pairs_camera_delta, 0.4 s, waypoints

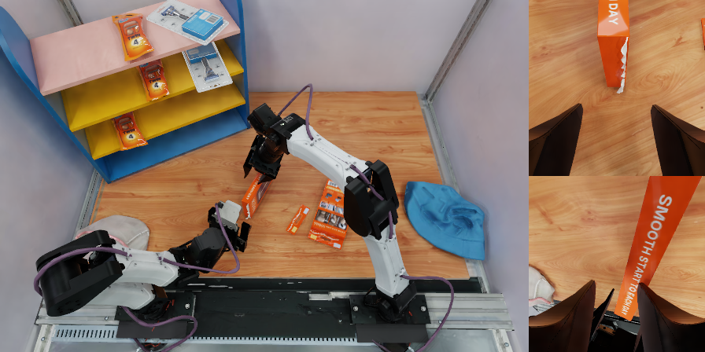R -31 -2 982, -32 30 90, 88 44 16, 41. L -73 132 972, 44 -55 71, 89 38 -25, 65. Camera 965, -2 -51 -86

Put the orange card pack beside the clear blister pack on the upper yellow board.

R: position x=+0 y=+0 z=+0 rotation rx=-0.3 ry=-0.1 rz=+0.0 grip=-1 | L: position x=+0 y=-3 z=-2 rotation rx=+0.5 ry=+0.5 rz=-0.7 grip=+1
